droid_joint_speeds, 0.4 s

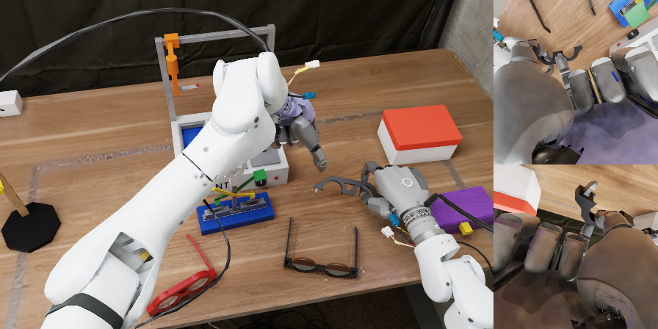R joints -77 -16 3 -107 -70 0 -5, 534 -275 75, 58 9 -81, -75 43 -50, 6, tips -56 -153 225, -54 -166 226, -30 -142 132, -9 -144 128, 10 -152 121. L joints 1 10 54 -88 32 42 -69, 508 -146 215, -57 -16 -81, 82 -13 -55, 26, tips -55 154 215, -54 190 216, -25 158 120, -4 160 116, 15 165 107. Camera 37 98 885, 59 -13 -79, -22 -98 0

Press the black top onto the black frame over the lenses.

[-0.15, -0.34, -0.07, 0.22, -0.38, 0.36, -1.04, 1.00, 0.000, 0.000, 0.000, 0.000, 0.000, 0.000, 0.000, 0.000, 0.000, 0.000, 0.000, 0.000, 0.000, 0.000, 0.000, 0.18, -0.33, -0.02, 0.88, -0.43, -0.28, 0.66, 0.70, 0.000, 0.000, 0.000, 0.000, 0.000, 0.000, 0.000, 0.000, 0.000, 0.000, 0.000, 0.000, 0.000, 0.000, 0.000]
